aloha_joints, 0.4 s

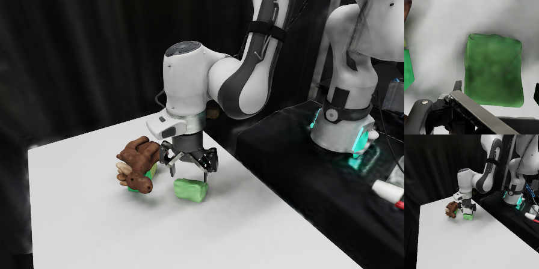R joints -14 20 3 -138 -3 159 -53, 483 -90 69, -1 1 -100, -71 71 1, 85. Camera 701 343 537, -42 -71 -56, -86 52 -1
[-0.243, 0.348, 0.054, -2.408, -0.056, 2.780, -0.929, 1.00]

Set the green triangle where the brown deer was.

[-0.233, 0.393, 0.043, -2.398, -0.069, 2.817, -0.917, 1.00]
